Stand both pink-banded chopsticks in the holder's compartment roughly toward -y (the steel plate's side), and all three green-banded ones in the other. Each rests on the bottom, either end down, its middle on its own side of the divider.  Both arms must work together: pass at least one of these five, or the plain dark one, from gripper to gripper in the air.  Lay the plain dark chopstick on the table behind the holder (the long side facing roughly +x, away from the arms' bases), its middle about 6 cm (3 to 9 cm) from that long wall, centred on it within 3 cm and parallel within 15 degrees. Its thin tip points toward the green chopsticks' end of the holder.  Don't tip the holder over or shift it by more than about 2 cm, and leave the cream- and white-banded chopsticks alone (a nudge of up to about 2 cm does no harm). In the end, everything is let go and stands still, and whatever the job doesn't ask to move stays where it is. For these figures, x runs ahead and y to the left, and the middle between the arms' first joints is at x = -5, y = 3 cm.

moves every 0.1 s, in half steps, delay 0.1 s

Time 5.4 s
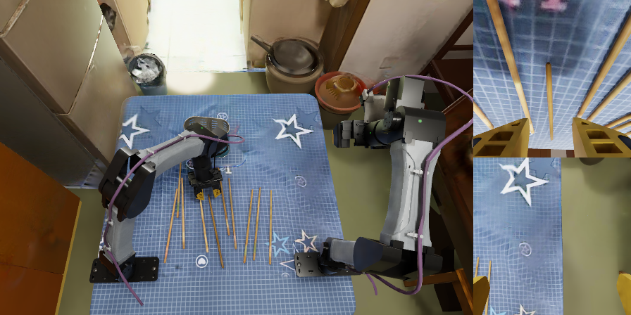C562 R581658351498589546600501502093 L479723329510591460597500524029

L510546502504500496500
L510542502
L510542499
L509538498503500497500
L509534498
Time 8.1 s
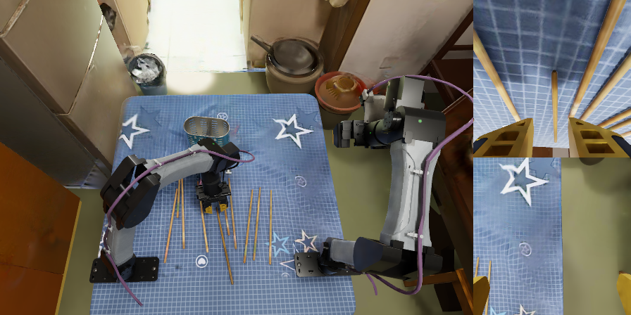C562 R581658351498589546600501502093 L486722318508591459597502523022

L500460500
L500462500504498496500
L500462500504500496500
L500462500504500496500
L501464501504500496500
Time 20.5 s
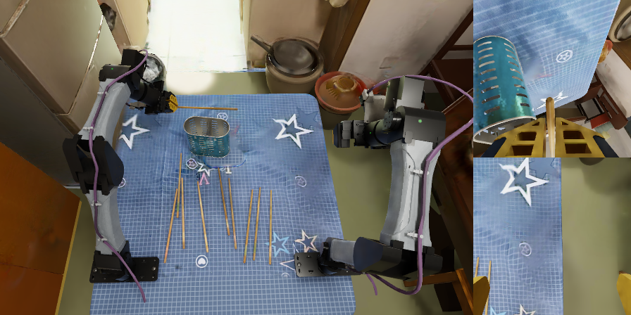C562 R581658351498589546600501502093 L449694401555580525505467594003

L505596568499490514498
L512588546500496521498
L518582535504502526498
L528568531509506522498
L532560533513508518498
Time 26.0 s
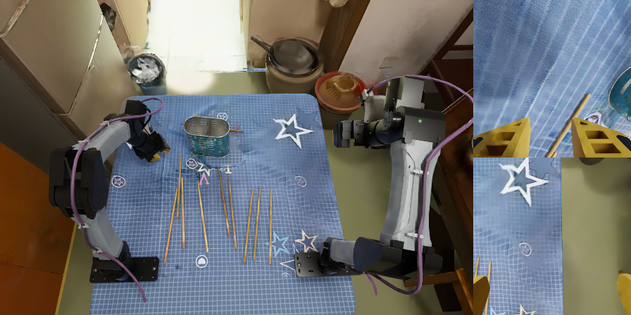C562 R581658351498589546600501502093 L439722366524596516588471537028

L549464485546556542500
L550466498542546535500
L539466510536534522500
L530468516531524513500
L513466523527514506500
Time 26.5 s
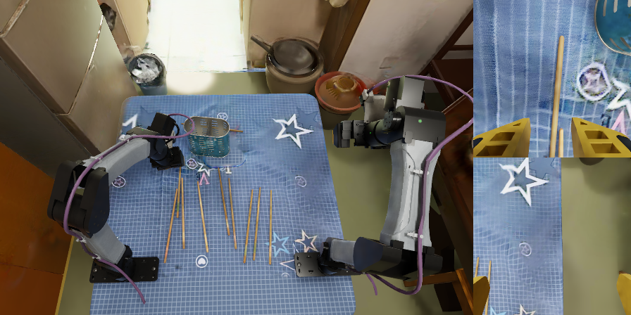C562 R581658351498589546600501502093 L449722359513597520598485510028

L506464527525508501500
L501464528526506498500
L503464527524504497500
L506464527524504497500
L504464526523504495500
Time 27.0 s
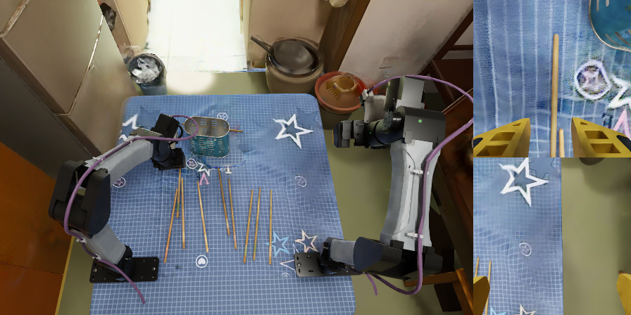C562 R581658351498589546600501502093 L449722359511597521599487508028

L506466524520504495500
L505476520516504497500
L504492513509502498500
L500502506
hold
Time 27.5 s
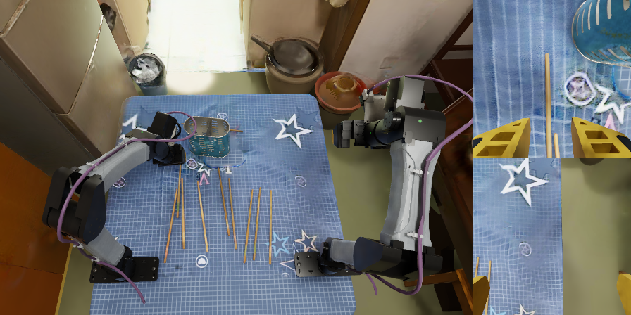C562 R581658351498589546600501502093 L449717362513594530599485504028

hold
hold
L504506510504500499500
L509512522509500498500
L509528522506500497500
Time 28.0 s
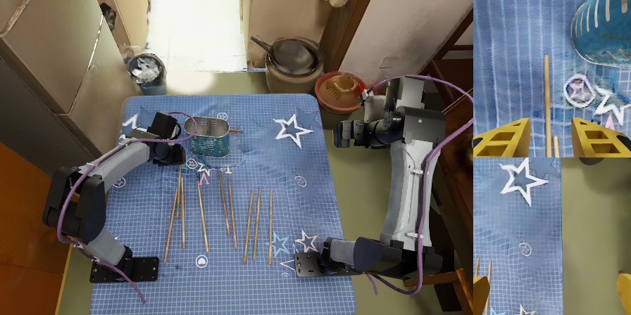C562 R581658351498589546600501502093 L450717364514593533599483504028

L508546515
L505558509497502500500
L504568502493504501500
L504562502491504502500
L504556502493504501500
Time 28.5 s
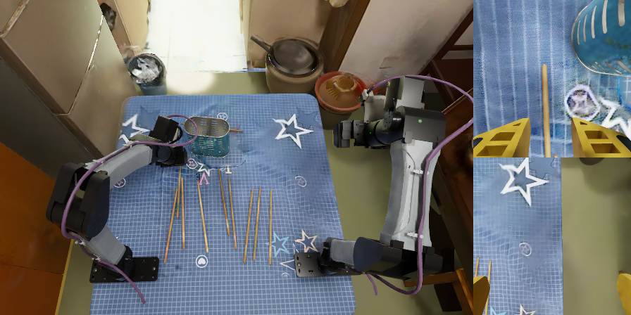C562 R581658351498589546600501502093 L450724365515593534599484503028

L504548499493502501500
L503546494493502501500
L502540493491502502500
L502536493491502502500
L502530493493502501500
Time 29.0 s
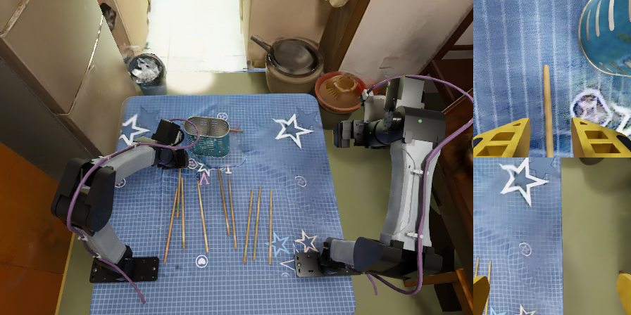C562 R581658351498589546600501502093 L450728365514593533599484502028

L502528493493502501500
L502526493493500501500
L502524493493500501500
L502524493493500501500
L502524493493500501500
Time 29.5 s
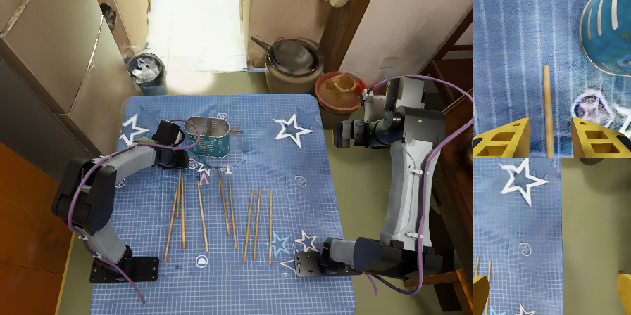C562 R581658351498589546600501502093 L450728365514593533599484501028

L502522493493500501500
L503514494
L502508496
L502508496
L502508496
L502502496
L502498496
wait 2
L500500497497500500485
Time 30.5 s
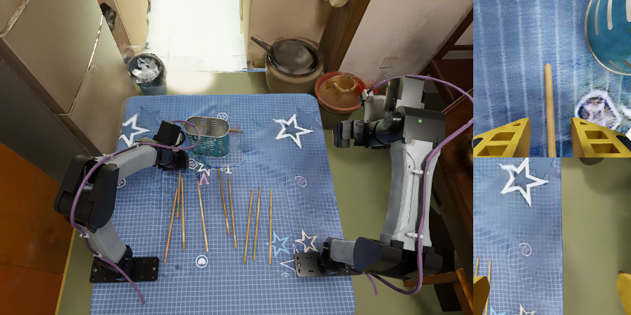C562 R581658351498589546600501502093 L450730365514594531599485502027

L500500497497500500485
L500500497497500500490
hold
hold
hold
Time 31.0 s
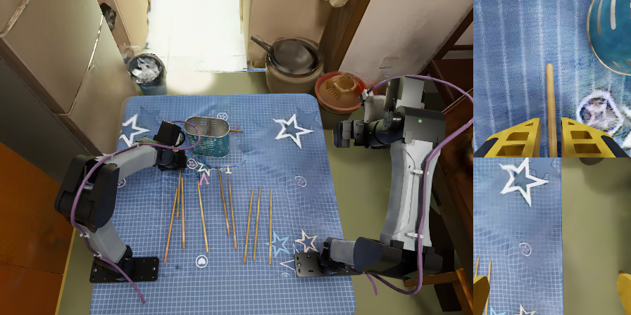C562 R581658351498589546600501502093 L450731365513594531599485502011

L502498496
L502498496
L502498496497500500495
L501498499497500500495
L501498499499500499492
L501496499499500499495
L496488487494500500500
L491480473489500502500
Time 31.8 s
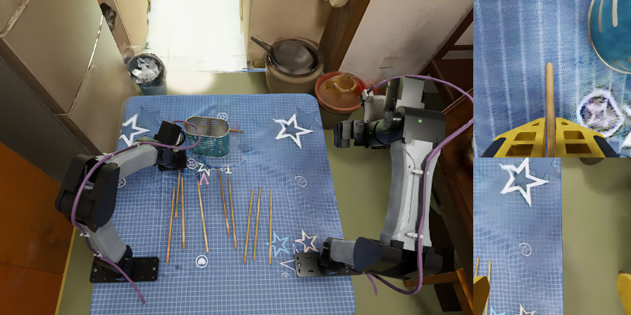C562 R581658351498589546600501502093 L450731364513595529599486502003

L492450480494500503500
L495420491501500501497
L500410506509500498497
L503408519517500495497
L503430519517500495497
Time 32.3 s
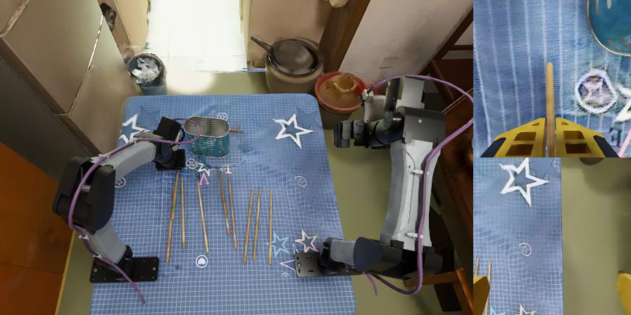C562 R581658351498589546600501502093 L450724363512596525599487502003

L501454510513500496497
L498464507510500499497
L500464508511500498497
L499464511511500498497
L501464513513500496497
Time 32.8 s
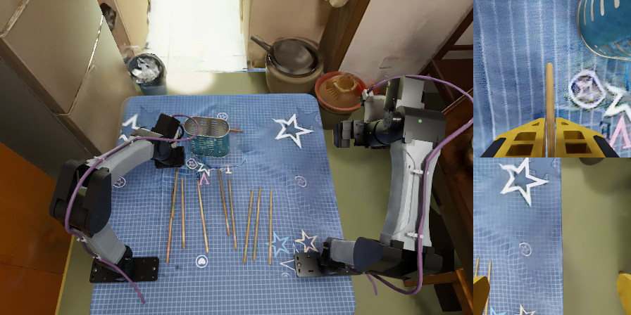C562 R581658351498589546600501502093 L450722362512596525599487502003

L501466513511500498497
L499476511509500498497
L500488508
L498500504
hold
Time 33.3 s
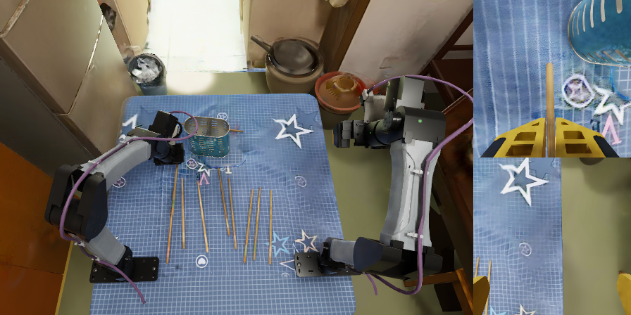C562 R581658351498589546600501502093 L450718363514595529599485502003

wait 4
L490486504507498505497
L481472506514496506497
L471428513531494510497
L461390516547490514497
L461360522560490516497
L463350531566488516497
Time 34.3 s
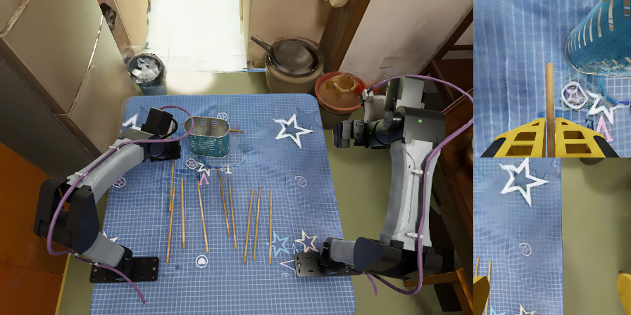C562 R581658351498589546600501502093 L447702365511587548599487501003

L477348546569490516497
L490346555570490515497
L504334570573490512497
L510312580580490511497
L518294586587486507497
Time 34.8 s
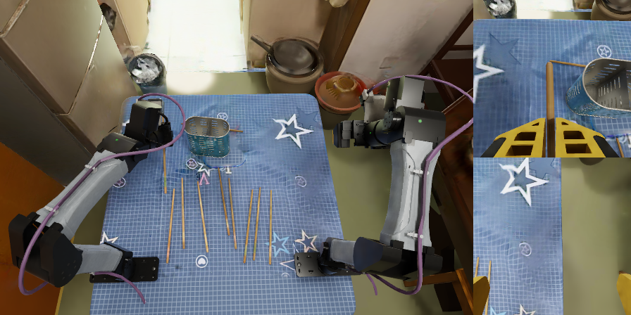C562 R581658351498589546600501502093 L446675373504563577600494500003

L520286585593482505497
L524300580592480500497
L527318578591476499497
L529368568577476498497
L528408558565476495497
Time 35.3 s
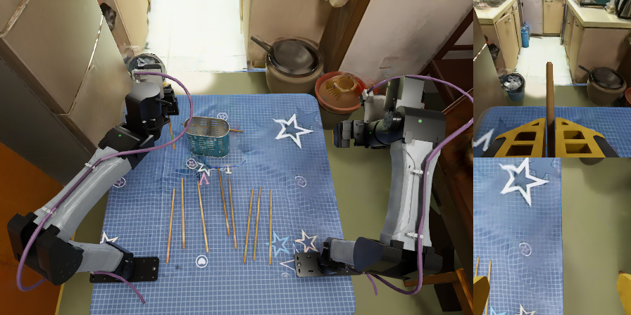C562 R581658351498589546600501502093 L452644386497519598600496504003

L521438543554478494497
L514454530549480491497
L510474520540482491497
L511496515533484492497
L509512513527486491497
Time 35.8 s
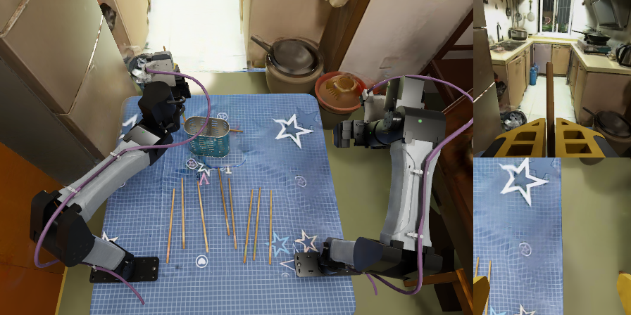C562 R581658351498589546600501502093 L456636392488493599599493511003

L509522510523488493497
L511542503517492492497
L511558498515494492497
L515582492510496493497
L516596491509496495497
